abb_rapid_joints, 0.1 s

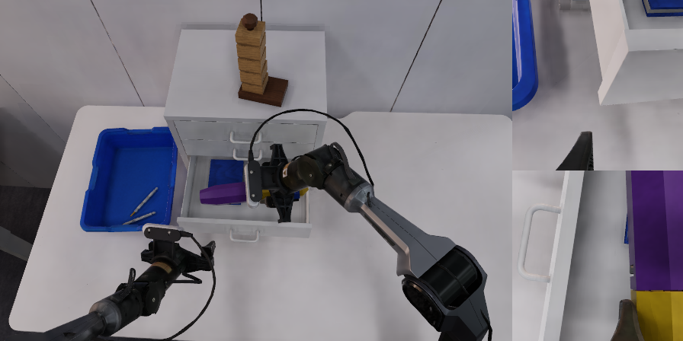R joints 38 111 -96 14 54 -68, 358 24 233, 18 45 -87, 96 10 25, 44. L joints -28 75 -14 -28 -14 7, 258 197 144, 67 -22 -71, -15 -97 17, 98. Camera 1 7 1014, 46 4 -89, 2 -100 -4
T_ROB_R: MoveAbsJ [37.5,110.7,-95.9,14.1,54.1,-67.8], vmax, fine, tool0;
T_ROB_R: g_MoveTo 43.9;
T_ROB_L: MoveAbsJ [-28.1,75.3,-13.9,-28.3,-14.2,7.1], vmax, fine, tool0;
T_ROB_L: g_MoveTo 98.5;

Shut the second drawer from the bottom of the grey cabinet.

T_ROB_R: MoveAbsJ [37.6,114.6,-96.8,17.1,54.6,-69.2], vmax, fine, tool0;
T_ROB_R: g_MoveTo 0.0;
T_ROB_L: MoveAbsJ [-28.3,76.6,-13.0,-25.4,-15.6,3.9], vmax, fine, tool0;
T_ROB_L: g_MoveTo 99.2;
